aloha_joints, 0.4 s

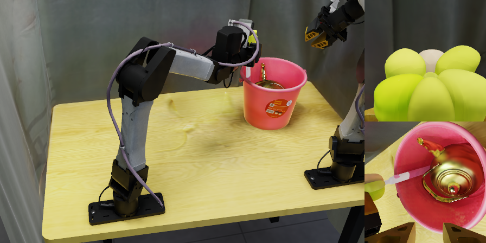R joints -16 80 96 -85 -33 18, 281 -294 301, 44 46 -77, -31 -73 -61, 19. L joints -56 102 71 23 -16 -6, 345 -119 268, 76 -63 -12, -63 -77 7, 43. Camera -731 306 852, 78 -16 -61, -20 -98 0
[-0.980, 1.784, 1.243, 0.408, -0.281, -0.113, 0.46, -0.271, 1.388, 1.673, -1.492, -0.583, 0.320, 0.20]

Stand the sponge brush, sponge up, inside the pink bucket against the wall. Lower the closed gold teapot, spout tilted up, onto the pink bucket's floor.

[-0.983, 1.811, 1.188, 0.475, -0.270, -0.116, 0.00, -0.271, 1.388, 1.673, -1.492, -0.583, 0.320, 0.21]
